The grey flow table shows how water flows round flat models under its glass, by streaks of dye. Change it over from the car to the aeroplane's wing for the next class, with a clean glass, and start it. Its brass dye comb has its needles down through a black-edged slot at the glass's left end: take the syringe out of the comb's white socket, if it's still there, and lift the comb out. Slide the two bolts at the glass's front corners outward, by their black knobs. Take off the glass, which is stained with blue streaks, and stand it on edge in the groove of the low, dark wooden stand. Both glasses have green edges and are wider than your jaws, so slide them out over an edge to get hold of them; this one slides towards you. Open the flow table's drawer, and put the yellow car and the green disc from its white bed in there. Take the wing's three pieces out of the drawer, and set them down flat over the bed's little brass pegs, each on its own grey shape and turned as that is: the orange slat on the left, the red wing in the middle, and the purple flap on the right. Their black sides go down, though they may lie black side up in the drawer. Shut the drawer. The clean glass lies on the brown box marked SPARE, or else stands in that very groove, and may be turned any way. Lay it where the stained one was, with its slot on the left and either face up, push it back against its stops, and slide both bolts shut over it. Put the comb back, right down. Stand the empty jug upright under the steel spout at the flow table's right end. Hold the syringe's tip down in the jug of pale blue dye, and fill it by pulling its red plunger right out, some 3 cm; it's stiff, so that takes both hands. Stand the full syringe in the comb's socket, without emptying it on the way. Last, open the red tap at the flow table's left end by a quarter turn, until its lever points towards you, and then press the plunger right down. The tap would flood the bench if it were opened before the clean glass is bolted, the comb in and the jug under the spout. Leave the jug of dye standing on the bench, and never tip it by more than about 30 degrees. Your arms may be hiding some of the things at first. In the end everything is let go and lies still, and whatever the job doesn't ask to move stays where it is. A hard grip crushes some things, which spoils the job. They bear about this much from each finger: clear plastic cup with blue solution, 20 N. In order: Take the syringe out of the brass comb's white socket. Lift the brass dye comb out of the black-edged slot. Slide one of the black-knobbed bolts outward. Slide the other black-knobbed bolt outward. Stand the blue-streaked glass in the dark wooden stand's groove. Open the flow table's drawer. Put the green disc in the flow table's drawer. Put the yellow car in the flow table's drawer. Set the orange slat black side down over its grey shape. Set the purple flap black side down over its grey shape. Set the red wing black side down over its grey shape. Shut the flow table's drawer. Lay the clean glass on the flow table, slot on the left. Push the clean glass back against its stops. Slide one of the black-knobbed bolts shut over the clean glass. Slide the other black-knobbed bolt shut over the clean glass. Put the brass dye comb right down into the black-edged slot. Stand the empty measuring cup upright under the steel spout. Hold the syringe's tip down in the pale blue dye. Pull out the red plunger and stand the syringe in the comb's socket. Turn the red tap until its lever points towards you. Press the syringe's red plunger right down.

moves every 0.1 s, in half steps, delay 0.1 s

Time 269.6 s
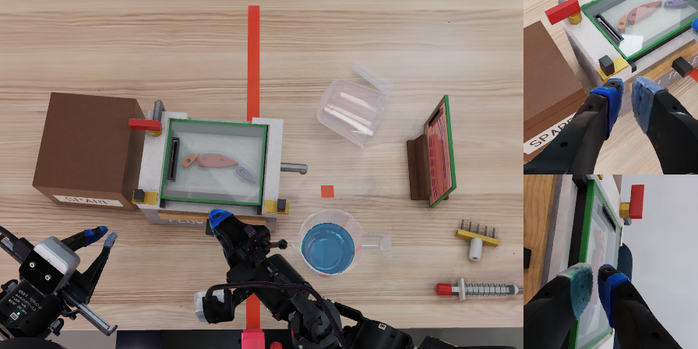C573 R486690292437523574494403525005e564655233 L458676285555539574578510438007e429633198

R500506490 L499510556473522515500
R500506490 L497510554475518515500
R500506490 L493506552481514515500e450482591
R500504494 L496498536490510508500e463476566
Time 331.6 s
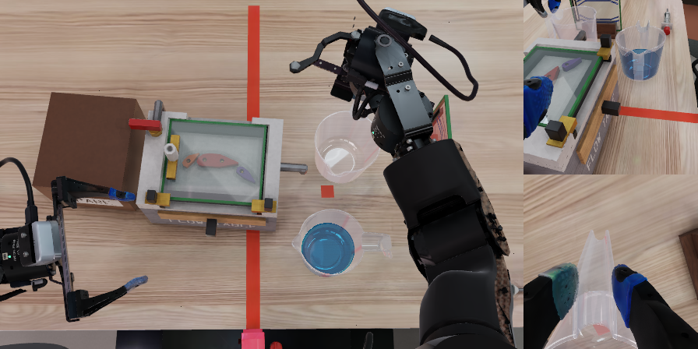C573 R541698336511597524592499460021e551644272 L468675280598510519518509402094e410627239

R498522500
R498544500
R496546494
R492534492
R486516493
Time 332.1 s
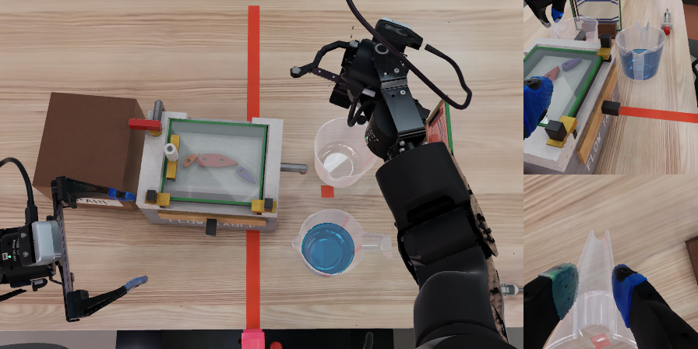C573 R541705336511596524592499460021e548645272 L468675280598510519518509402094e410627239

R481506489
R475502483
R471504479e481520481
R471504479e479520481
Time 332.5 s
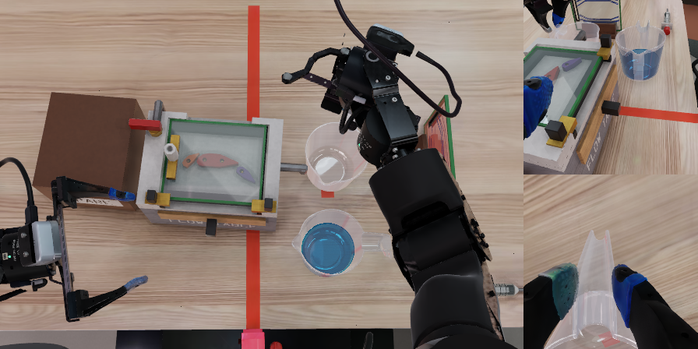C573 R538706335511596524592500460021e547647271 L468675280598510519518509402094e410627239

R477504483
R481504485
R487504487
R485504487
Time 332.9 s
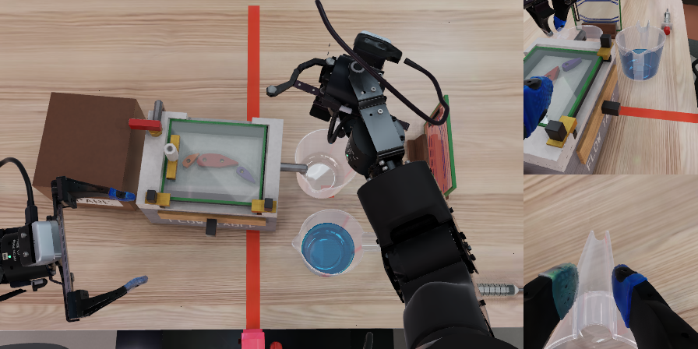C573 R534706332511596525592500460022e545649268 L468675280598510519518509402094e410627239

R483504487
R487504489e482510491
R489508488e477510489
R487514489
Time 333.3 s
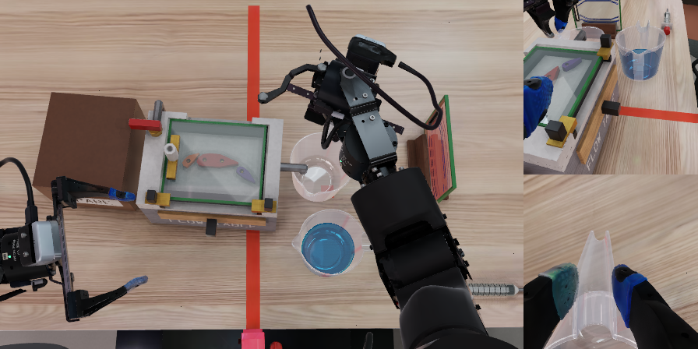C573 R532706331512596525592499460022e544650267 L468675280598510518518509402094e410627239

R490512490
R492510490
R494510490
R494510490
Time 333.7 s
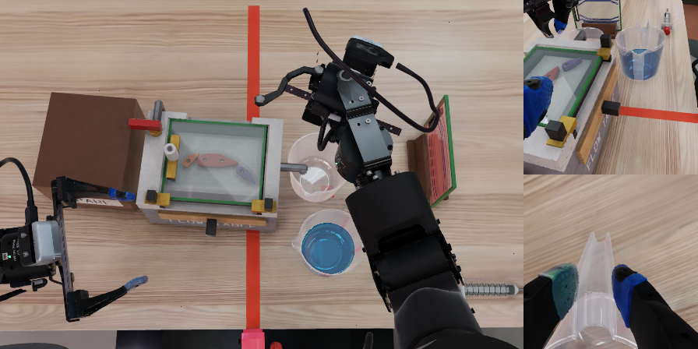C573 R532706331512596526592500460022e542651266 L468675280598510518518509402094e410627239

R496510490
R496508490
R496508490
R496508490
R498506492
R500504496
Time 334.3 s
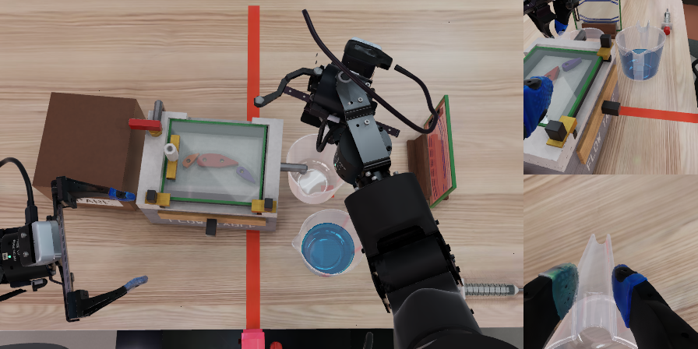C573 R531707331511596526592500460022e541651266 L468675280598510518518509402094e410627239

R500502496
hold
hold
hold
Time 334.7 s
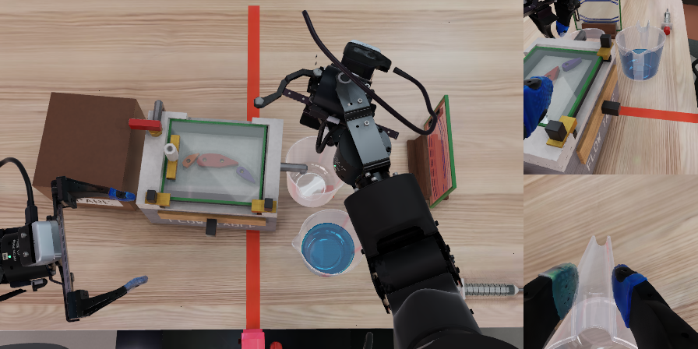C573 R531707330511596524592500460021e541651266 L468675280598510518518509402094e410627239

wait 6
R502500502500500498521
R502500502500500498521
R502498506502500500515
R498494508
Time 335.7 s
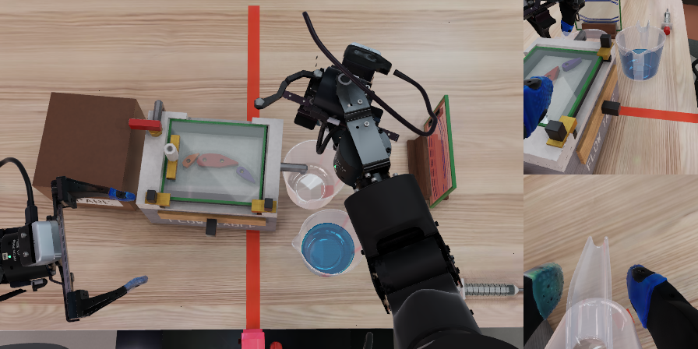C573 R531708329511597523592499460040e541651266 L468675280598510518518509402094e410627239

R500494506
R500496506
R500496504
R498476496
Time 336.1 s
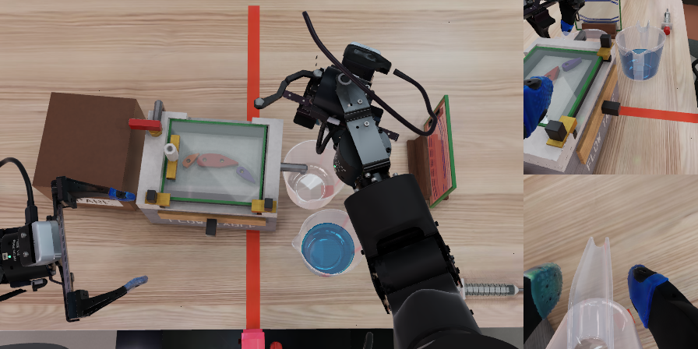C573 R531708329511597523592499460041e542651266 L468675280598510518518509402094e410627239

R496454490
R500452492
R506462494
R512476497498496498500
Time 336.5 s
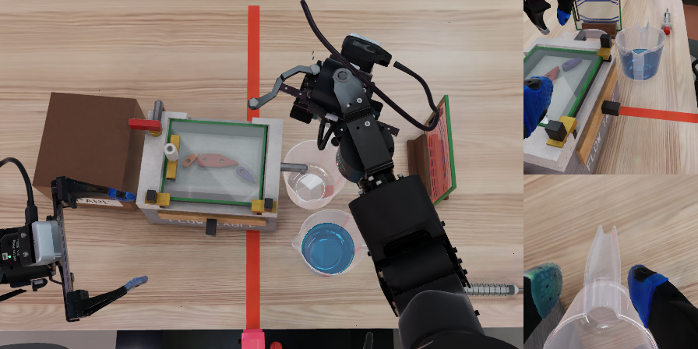C573 R529700328510597524592500461041e544651265 L468675280598510518518509402094e410627239

R514484503498492498500
R526488509496486496500e504496504
R533486510496480496500e508494506
R538488494494474496500
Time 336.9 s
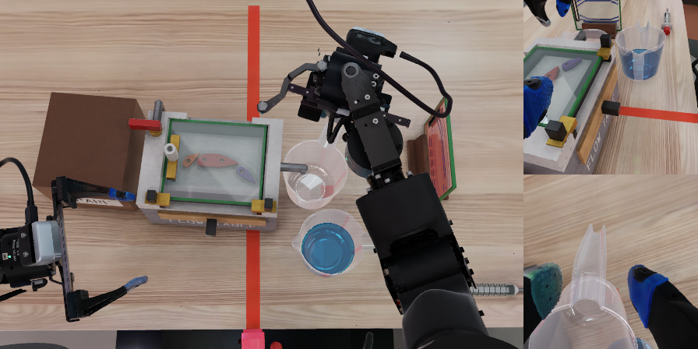C573 R531698328510597523594498467041e545651266 L468675280598510518518509402094e410627239

R543488476490468496500
R550490460490466492500
R549496446490466490500
R545502436487466489500
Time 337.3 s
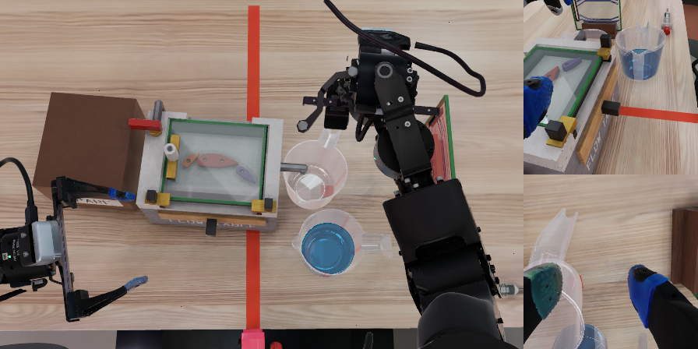C573 R538694324507598519599495491041e553650263 L468675280598510518518509402094e410627239

R553504429487464485500
R555502429487466483500
R549504428487464485500
R547506428487464485500
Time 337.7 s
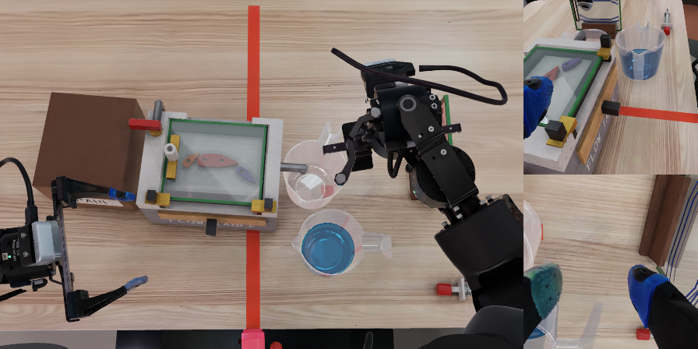C573 R545695311510599513598488517041e568646258 L468675280598510518518509402094e410627239

R542508426487466487500
R540510424485466487500e557456471
R538510426485464487500e555450475
R547508432487464483500
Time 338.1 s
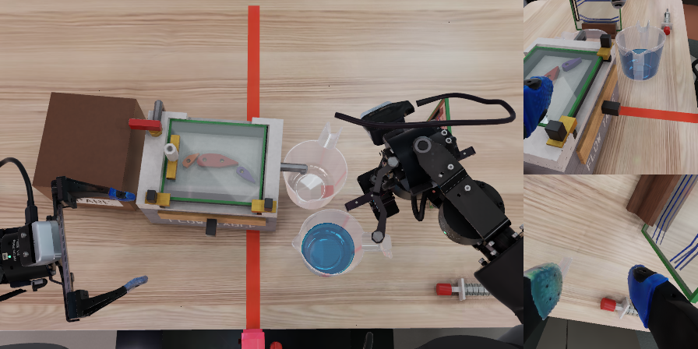C573 R551696297515599507589484542041e577640251 L468675280598510518518509402094e410627239

R543506440489464485500
R537512434485464487500
R537512438485466487500
R537512442485466487500e523462487
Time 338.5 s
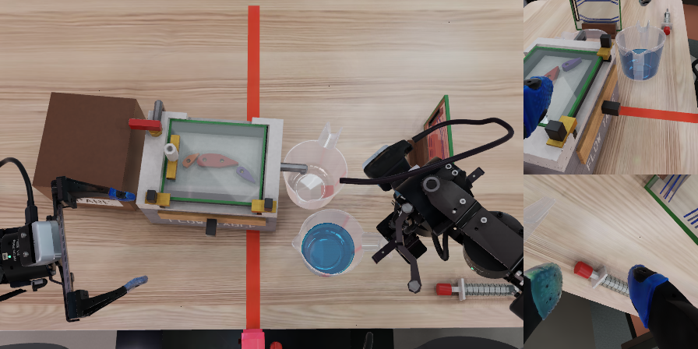C573 R558698286522598504575480564041e584634247 L468675280598510518518509402094e410627239

R535514444485464485500e522462491
R538512450487464485500
R534510458489466486500
R532512458487466487500
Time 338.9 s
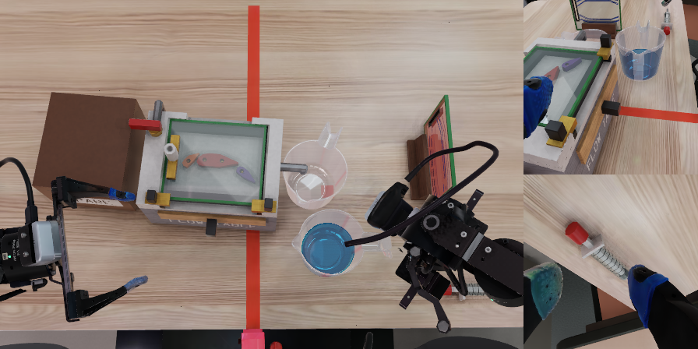C573 R564700276530595502555481581041e587628244 L468675280598510518518509402094e410627239

R530516457485466487500
R530518462483466487505
R529518469483466487505
R527520479483468485500
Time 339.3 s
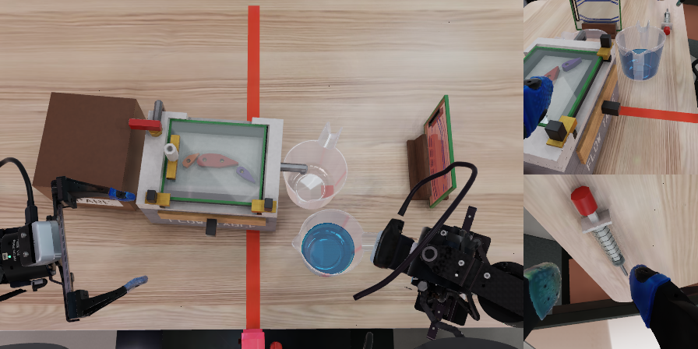C573 R570703270538593502532485594044e588627243 L468675280598510518518509402094e410627239

R525520485483468485500
R518520497483470487500
R512520507483474487500e486530501
R507516514490482490500e486530501
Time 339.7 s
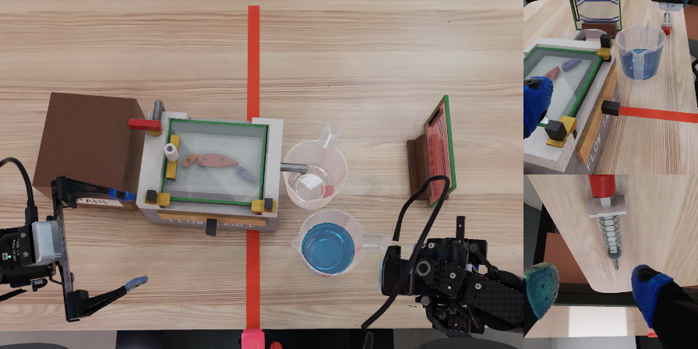C573 R574706267545589500512494599046e588628243 L468675280598510518518509402094e410627239

R500514510492490494500
R504516502494492496500
R506516504
R504512502
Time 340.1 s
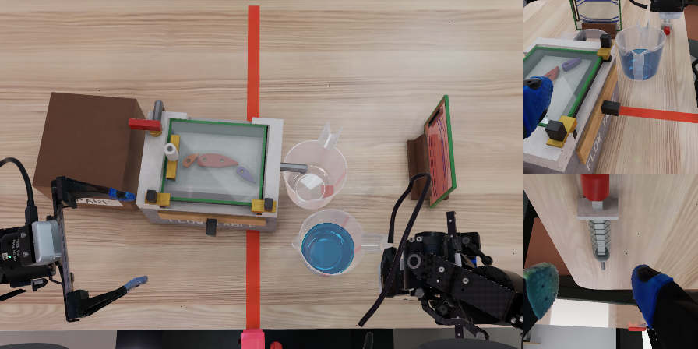C573 R576709270551586500502499600046e585632244 L468675280598510518518509402094e410627239

R504512500
R506514500
R508514498
R508514498
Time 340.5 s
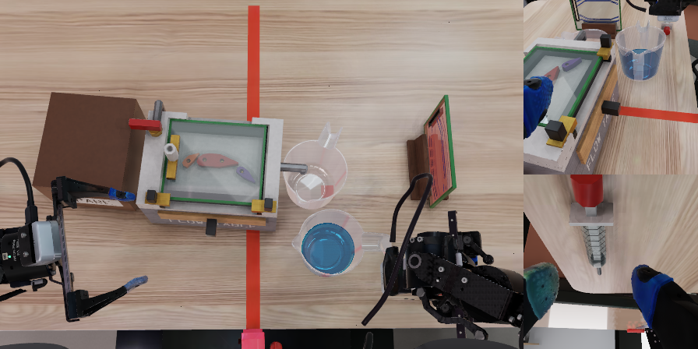C573 R577711270551586500502499600046e585633244 L468675280598510518518509402094e410627239

R504514496
R502508496
R500504496
hold
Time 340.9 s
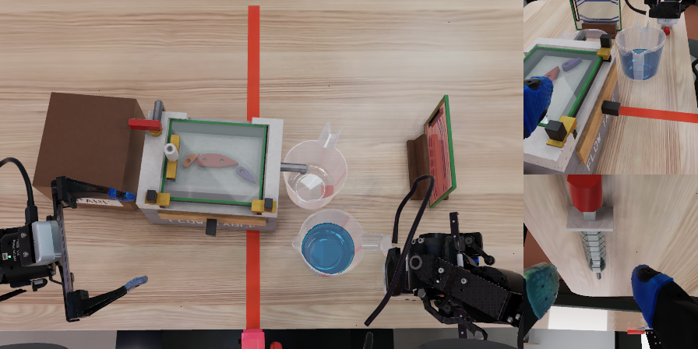C573 R578713270551586500502499600046e585634244 L468675280598510518518509402094e410627239

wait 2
R508514496
R514524491
R512518491
R510518494
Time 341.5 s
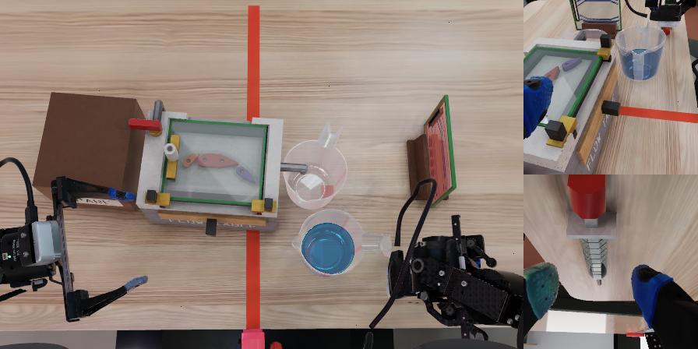C573 R580716270551586500501499600046e584634244 L468675280598510518518509402094e410627239

R508520500
R510518498
R506516498
R508514498e494512490
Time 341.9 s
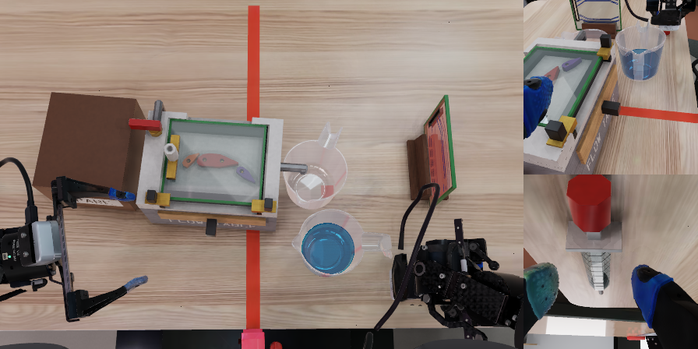C573 R582719269551586500501500600046e584635244 L468675280598510518518509402094e410627239

R508514500e494514490
R506514498
R504514498
R502508500500500500492
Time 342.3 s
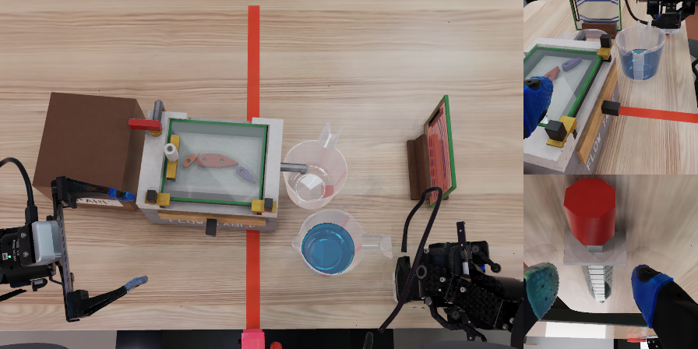C573 R583722269551586500501500600046e583637243 L468675280598510518518509402094e410627239

R500502502500500500492
R498500502500500500484
R498500502500500500484
R498500500500500500484
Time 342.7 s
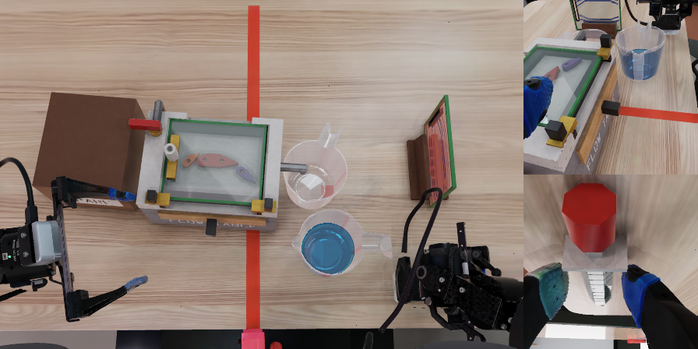C573 R584722269551586500501500600034e583637243 L468675280598510518518509402094e410627239

R500500500500500500484
R500500502500500500486
R498500502500500500488
R500500500500500500492
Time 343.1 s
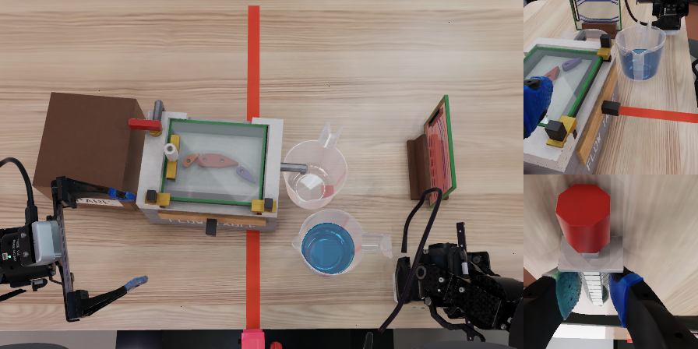C573 R584722269551586500501500600018e583637243 L468675280598510518518509402094e410627239

R500500500500500500492
R500500500500500500492
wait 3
R500480500 L524500503498502508493
R500460500 L546500504497504516493
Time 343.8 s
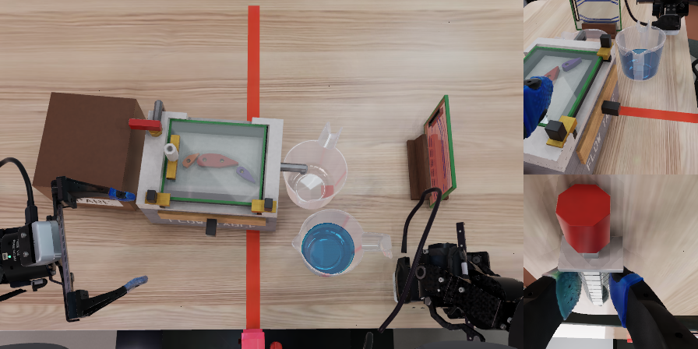C573 R584722269551586500500500600018e583637243 L468675280598510518518509402094e410627239

R502458502502502502490 L568492505497506520486
R506464502 L572490509497508522486
R504474500502502500490 L563488509499508516486
R498480500502502506490 L565488511499508518486
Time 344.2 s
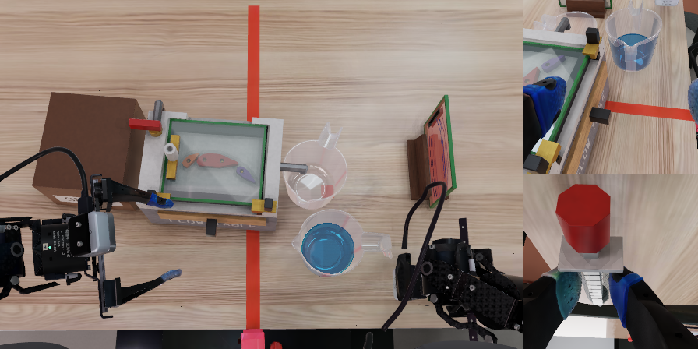C573 R582716269549587500501500600018e585633242 L480676281595528514513506401075e410626239

R496482498502502508490 L573492511497508522486
R498484498504502506490 L572484509499508516486
R488480501507504514490 L572484509499508516486
R478474501507506522490 L577488510499508520486
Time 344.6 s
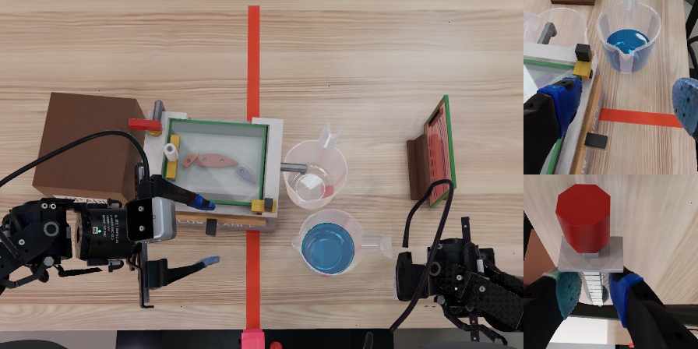C573 R580713268543590501502498600018e587630241 L492677282589544509508504400055e412630243

R482472501507506518490 L572484509499508516487e529526553
R484470505509508520490 L574484506499510516492e537528560
R474468505509510526490 L576490508499510520500
R484472507507508520490 L568484509501508512500
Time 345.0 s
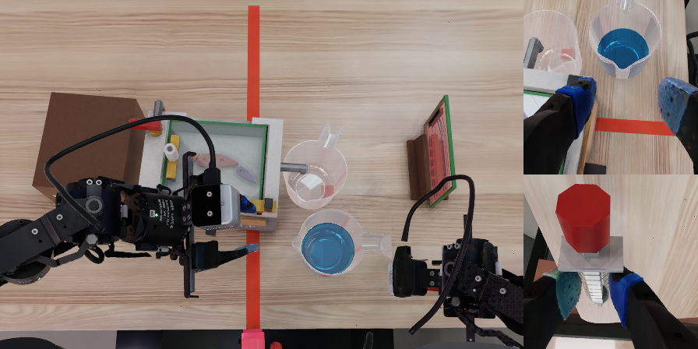C573 R574710269530595503506495600018e590624239 L502677283582556504504501400040e417635251

R481468511507508522490 L556484501500510508500
R471462515509510530490 L546492504499508512500
R465456520512510533490 L532492502500504506500
R469456520512510531490 L516492503
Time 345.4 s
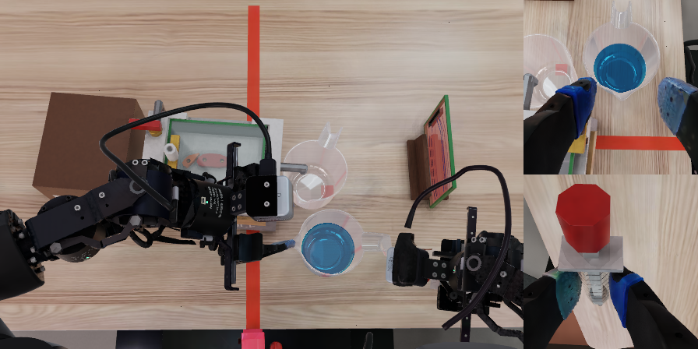C573 R566703271506600507515492599018e592616238 L514675284577564499499500400040e425640260

R465454522512512533490
R463454522512512533490
R461452524512510533490 Le506510496
R459452522512510533490 Le506510496
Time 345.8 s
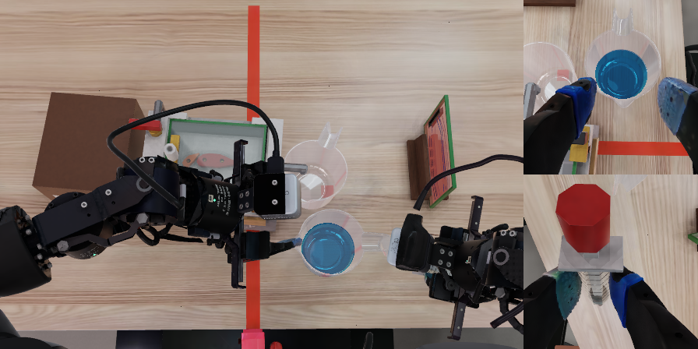C573 R557695274481597514525491596018e593608236 L515675284577564499499500400040e426640261

R457452524514512533490
R457452522512512533490
R453452520512510533490
R453452520512510533490
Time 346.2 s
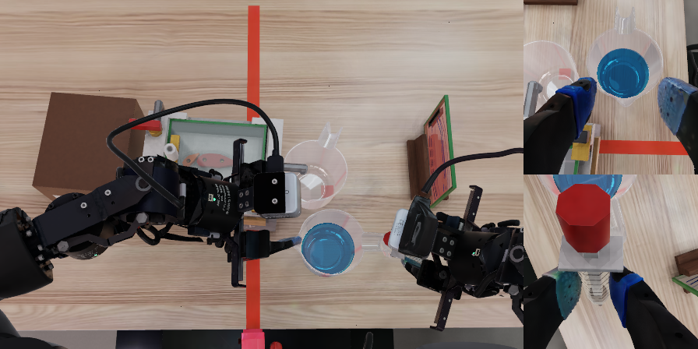C573 R547686278459588523534491593018e593603235 L515675284577564500500500400040e427641261

R451454516510510536490
R451456514510510536490
R451460514512510535490
R453462512510510534490
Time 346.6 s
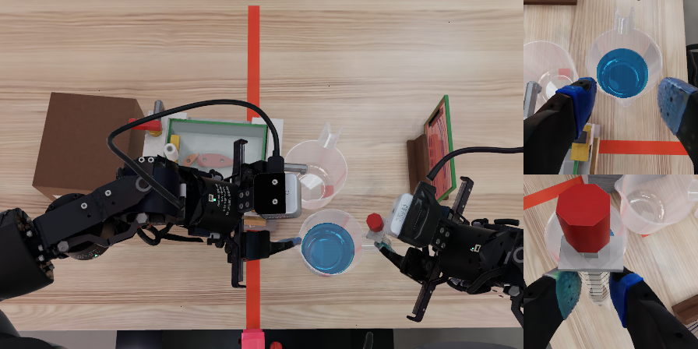C573 R536677282440573533542494590018e593601235 L515675284576564500500500400040e427641261

R470478505505506520490
R470482503505506520490
R470480505507508524490
R474486501505506520490
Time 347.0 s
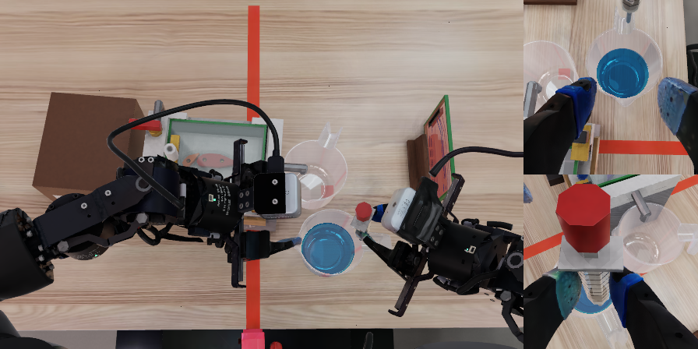C573 R531672284432562540547496588018e593602235 L515675284576564500500500400040e427641261

R484494499503504512490
R486494501502502510490
R490504500500502508490
R492512500500502506490
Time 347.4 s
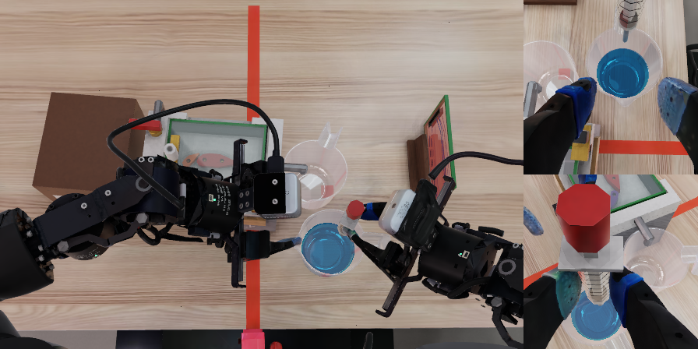C573 R527670284427553543550498587018e593604235 L515675284576564500500500400040e427641261

R496518498
R496516498
R500516498
R500516500
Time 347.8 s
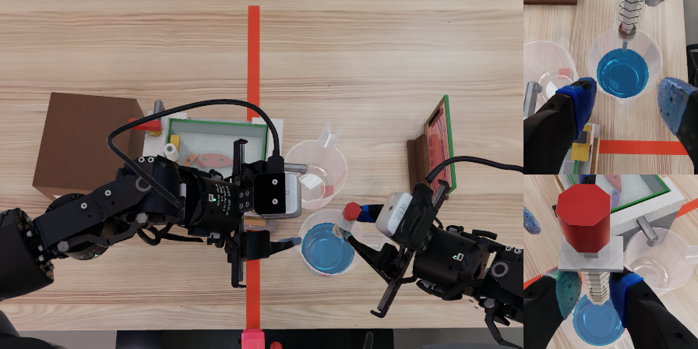C573 R526672285426551544551500586018e593607236 L515675284576564500500500400040e427641261

R500514498
R498508500
hold
hold
